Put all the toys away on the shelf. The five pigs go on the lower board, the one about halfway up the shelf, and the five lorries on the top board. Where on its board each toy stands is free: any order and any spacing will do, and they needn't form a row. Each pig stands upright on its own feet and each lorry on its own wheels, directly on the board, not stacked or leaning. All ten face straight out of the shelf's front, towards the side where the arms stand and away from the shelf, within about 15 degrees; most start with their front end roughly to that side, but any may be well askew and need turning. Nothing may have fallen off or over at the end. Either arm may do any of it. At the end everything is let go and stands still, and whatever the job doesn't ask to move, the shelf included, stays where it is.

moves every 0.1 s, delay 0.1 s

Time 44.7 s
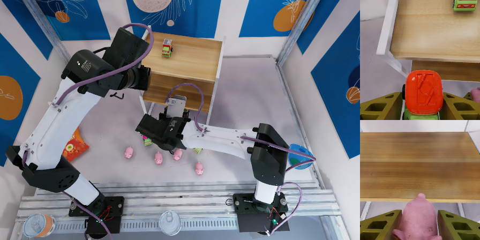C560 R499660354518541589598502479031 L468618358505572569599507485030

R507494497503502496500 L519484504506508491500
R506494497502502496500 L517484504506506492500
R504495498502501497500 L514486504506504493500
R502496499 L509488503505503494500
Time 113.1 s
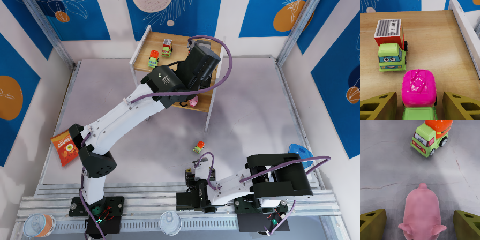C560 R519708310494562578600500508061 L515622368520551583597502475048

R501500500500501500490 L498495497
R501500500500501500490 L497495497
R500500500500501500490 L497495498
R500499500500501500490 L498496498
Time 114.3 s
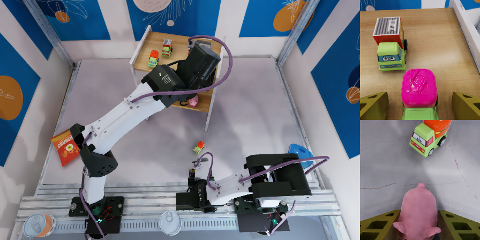C560 R519708310495562578600499507032 L515622368520552583597502475057

R500490499500500500505 L494489486
R499482496 L490486479
R498476493 L487481473
R498467489 L485479467
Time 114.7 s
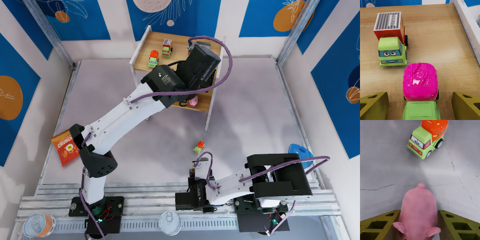C560 R520706310497562578600497506032 L514622366520553582597502475057

R501462487 L482482465
R505456491499501501500 L478499471500499501500
R511453497499503499500 L477513478499499503500
R513460501499503498500 L480517486
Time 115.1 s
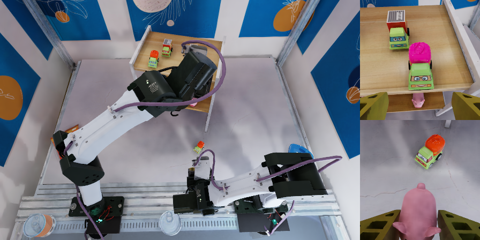C560 R518695308495562578600501506032 L510618356522554581596502472057

R516462505498504497500 L487519492501500499500
R518463508498505497500 L491522495501502497500
R518461512497506498500 L491527496501503496500
R517461512497505499500 L494526498502505494500
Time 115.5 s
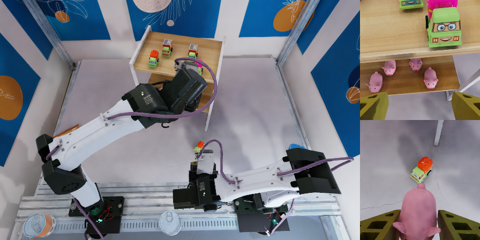C560 R520682310499562578600501501032 L504629351519559579596507472057

R517464511496504498500 L496527499502506494500
R517467510496503497500 L496527502503506494500
R516469510496502496500 L497526502503506493500
R515471509495501497500 L498527501504507493500
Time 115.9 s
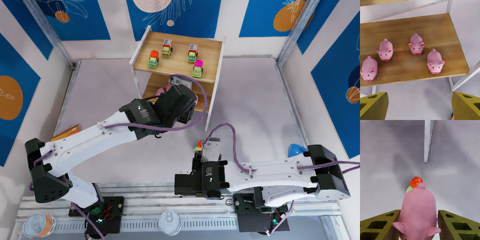C560 R524671315504562578600503492032 L500643349522561576595506468057

R514472509495501497500 L498526500504507493500
R513472509495501498500 L499525500505508493500
R512473509495500498500 L500525500505508493500
R511474509494500499500 L500525499505508493500
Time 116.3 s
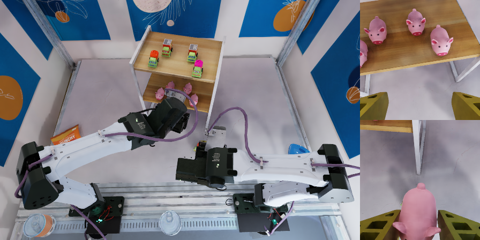C560 R527661320509562578599502487032 L497656348527562574593504463057

R509475509494500499500 L501525497505508492500
R506475510495500500500 L501525496506508492500
R503477511495499500500 L502524494506509492500
R500480512495499499500 L504523493506509492500
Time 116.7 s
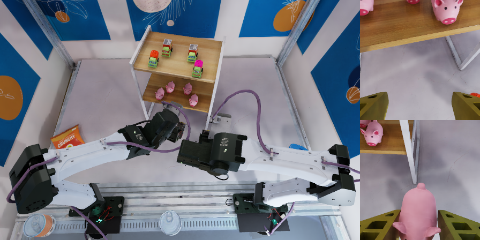C560 R530652326512563577598503482032 L494670345532562572590503457057

R494483515495499499500 L507522491507509492500
R488486517495499498500 L509522489507509492500
R481491521495499498500 L514521486507509492500
R476494523495499499500 L518521484506510492500
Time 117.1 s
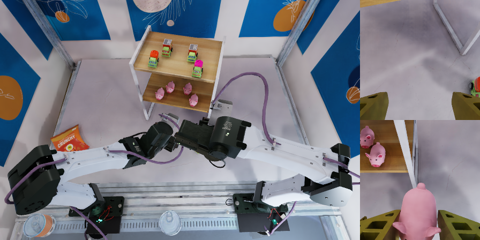C560 R529645332516563576597503477032 L492682342537560571588501452057

R470499523496498500500 L524520483505510494500
R465503523497497500500 L524522483504509496500
R460508521497497501500 L525517486503508497500
R456510520498497503500 L525514487503507497500
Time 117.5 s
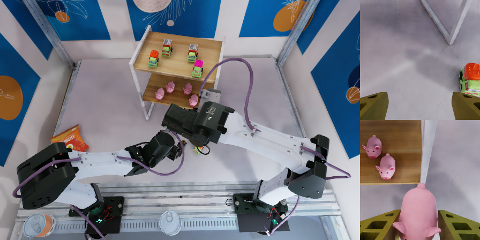C560 R522644340521564574597498474032 L497690337545558568584500445057

R455513519499497504500 L525511490503506498500
R454515518500497504500 L525509491503505498500
R454516517501497505500 L526506494503504498500
R455517516502497505500 L528500497503503497500
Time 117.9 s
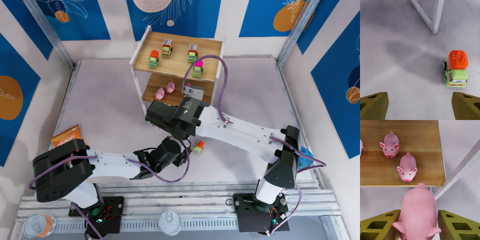C560 R511649346523564573597495474032 L503696332548560564580501440057

R465511511502497505500 L524494500503502496500
R468509509502497505500 L521493501504501496500
R470507508503497505500 L518495501503500497500
R469508508503497505500 L518497500503500498500
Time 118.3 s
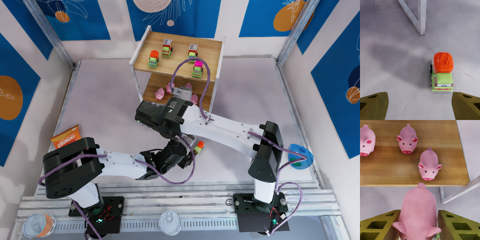C560 R504654350523564573596494474032 L509697331550559563578501437057

R471509508503497505500 L516497501503500498500
R474507507503497505500 L513497501503500498500
R476503505504497505500 L511498501
R477501505504497505500 L510498501
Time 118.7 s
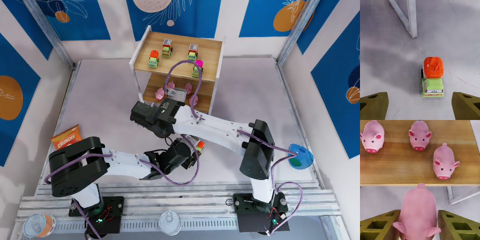C560 R499658352523564573597494474032 L512697331551559562577501436057

R477502504504497504500 L511497501
R477502504503497504500 L510497502502499498500
R477503503503497504500 L511497502
R479502502503497504500 L509498502
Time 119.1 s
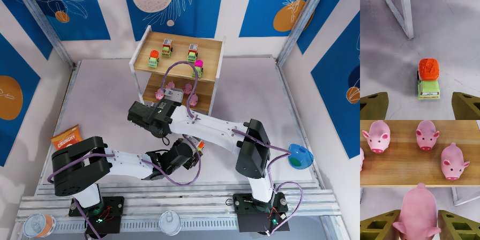C560 R497660353523563574596494474032 L514697330552559562576501435057

R482500501503497504500 L507499501
R483498500503497504500 L505500500
R484497500503497505500 L504499501
R484498500503497505500 L504499501
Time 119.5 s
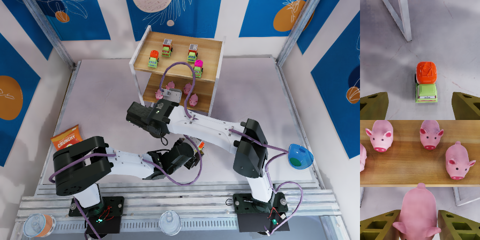C560 R496660353523563574597495475032 L515697331552559562576501435057

R487499500502498504500 L504499501
R492500501 L504499501
R496500502 L503498501
L502497502
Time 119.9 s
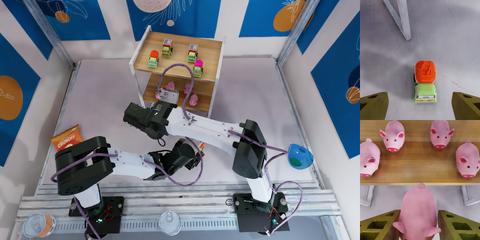C560 R492660353519562576597499476032 L515698330551559563577501436057

L502496502
L502498501
hold
hold
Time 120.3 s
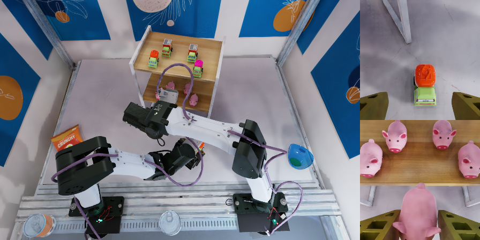C560 R492660353519562576597499477032 L516697331552557564577501436057

hold
hold
R503501506500498499500 L502506501500501501507
R505501512500497499500 L505512503500501501507
R506502517500495500500 L507516504
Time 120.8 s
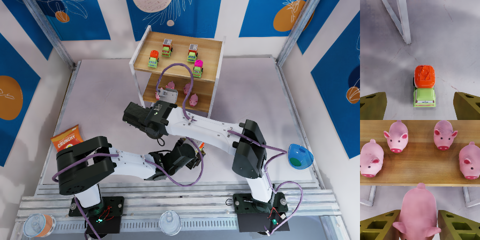C560 R491660354518562576598499478032 L516698331552557564577501436061

R510502520499495500500 L507517505
R511500523499496501500 L508514506501502499500
R509496523500496504500 L509513507
R507496521500496506500 L508509506501503498500
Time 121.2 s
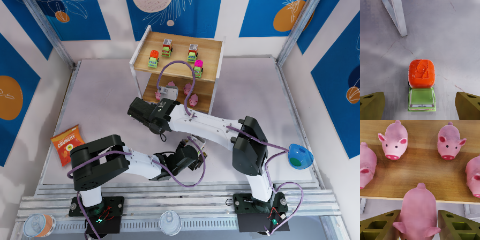C560 R494664361519561577598494481032 L518704332551558563577502436063

R506499518499496506500 L507506504501503499500
R503498515499497506500 L505502503500503499500
R501496509499497506500 L504501503500503499500
R500496506499497506500 L502502502500503500500
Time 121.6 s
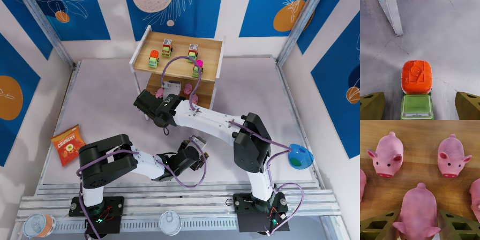C560 R496665367518561577598494482032 L520706333552557564577501436063

R501498505498498506500 L501504502500503501500
R503500506498498505500 L501505502499503501500
R504500507498499505500 L501505502499503501500
R503502507498499505500 L501505502499503501500
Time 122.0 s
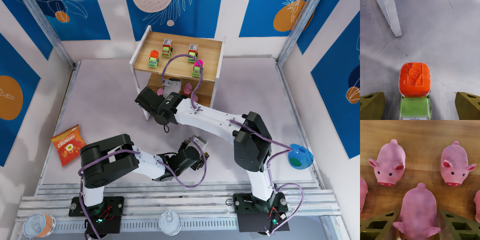C560 R496665370517560578598495483032 L521707333552557564577501436063

R502503506498498505500 L501505503499503501500
R501503504497498505500 L501505502500503501500
R501503502497498504500 L500504502500503501500
R500502500497498504500 L499503502500503501500
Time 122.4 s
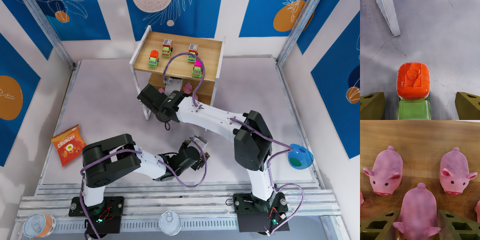C560 R497665372517560578598495482032 L521708333552557564577500436063

R499502499498498504500 L499502502499503501500
R499502499498499504500 L499502501499503502500
R500502499498499504500 L499503501499503502500
R501501499498499504500 L499502501
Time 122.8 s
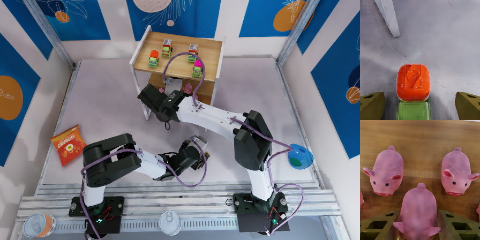C560 R496666372516561578598496483032 L521708333553556563576500436063

R501499499499499503500 L499502500
R501496499 L499502499
R501497499 L499502499
R501497499 L499501499
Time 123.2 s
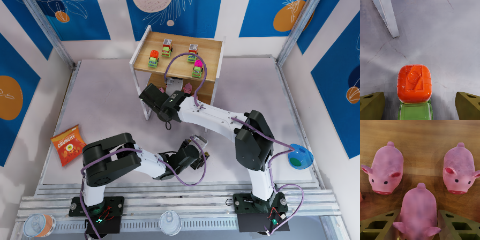C560 R496667372514562577599498484032 L521708334554557562575501434063

R501497499 L499501499
R501497499 L498501500
R501497500
R501497500 L498501500
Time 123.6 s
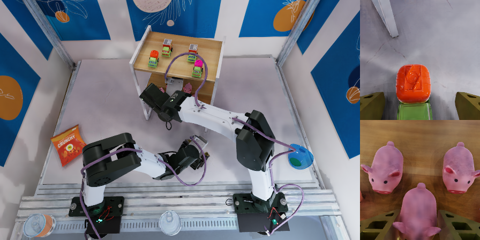C560 R496666372513563577599498484032 L521708334554557562575501434063

hold
hold
hold
hold
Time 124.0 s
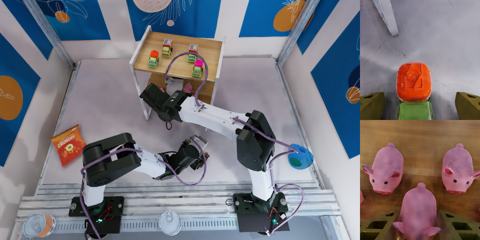C560 R496666372513563577599499484032 L521708333554558562575501434063

hold
hold
R500499500500501500521 L500499500500499499495
R500499500500501500521 L500499500500499499495
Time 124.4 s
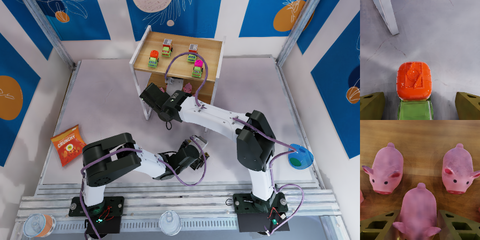C560 R496666372513563577599499484035 L521708333553558562575501434062

R500499500500501500513 L500499500500500500490
L500499500500500500490
L500499500500500500490
L500499500500499499490
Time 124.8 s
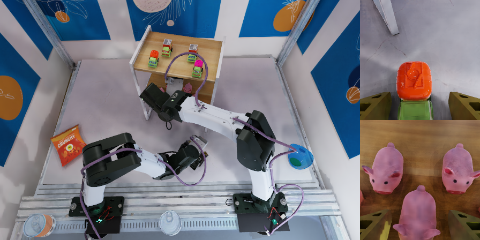C560 R497666372513563577599499484052 L521708333553558562575501434049

L500499500500499499490
L500499500500500500490
L500499500500500500490
R500502500 L500499500500500500490
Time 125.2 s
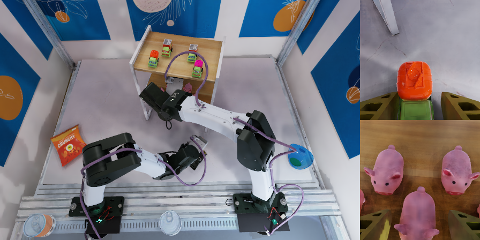C560 R497665372513563577599499484052 L521708333553558562575501434035

R500502500 L500499500500500500490
R500502500 L500499500500500500490
R500502500 L500499500500500500495
R500502500 L500499500500500500495
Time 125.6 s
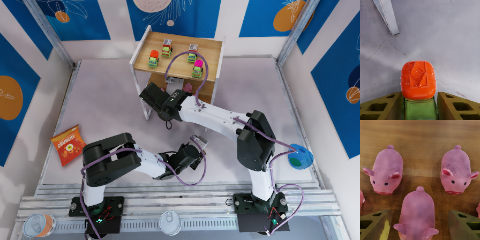C560 R497665372513563577599499484052 L521709333553558562575501434029

R499501492 L500494500500500500495
R499500483 L499488499500500500505
R499500474 L497477496
R497499465 L495467493
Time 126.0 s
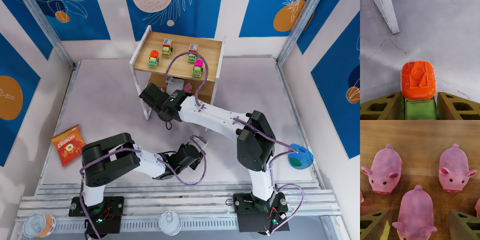C560 R496665371514563577598499483052 L520708333553559561575502434030

R498498461499499499500 L495461484502500499500
R500496463498499500500 L493462477502499501500
R503497470 L492474474501499503500
R508500477496501499500 L488479471501498506500
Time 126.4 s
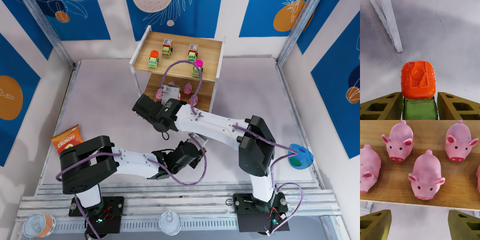C560 R493665361511563577599501485052 L520694330555556562575501433030

R510503480495501499500 L484480472501496507500
R511504482493501499500 L483476470502496507500
R512504484492500500500 L482469472502495505500
R512506485490500501500 L481465475503495504500
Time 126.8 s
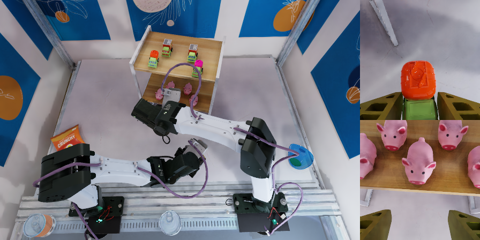C560 R494665357513565575599500483052 L517687319553558562574505433030

R513507486488500502500 L479464478503494504500
R515510488487500502500 L476464480503494504500
R517513489486500502500 L474466481503494504500
R519513492486501502500 L472466482503494504500
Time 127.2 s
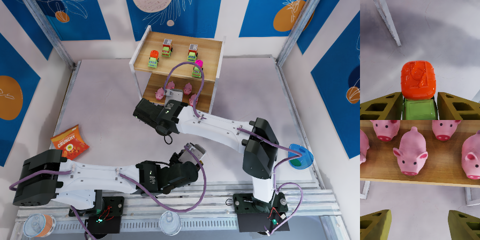C560 R496665355512570570598500483052 L513675311551558564575507434030

R520515492486501502500 L470465485503494504500
R519515491487501502500 L470464487504494504500
R518516490487501502500 L468464489504494504500
R518515490487501502500 L467464491504494503500
